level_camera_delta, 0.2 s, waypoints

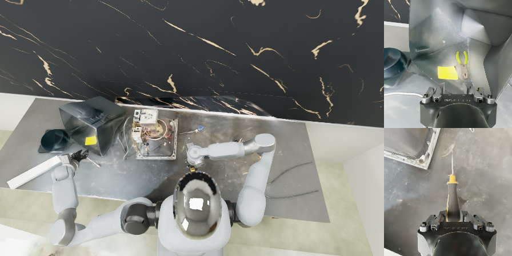R 26 1215 422, -4 99 12, 95 0 30, 30. L -726 1229 540, -11 61 78, 99 0 15, 43. Camera 1347, 2 86 51, 100 -2 0

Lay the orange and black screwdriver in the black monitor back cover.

R503498503502476500470 L502488452500501500501
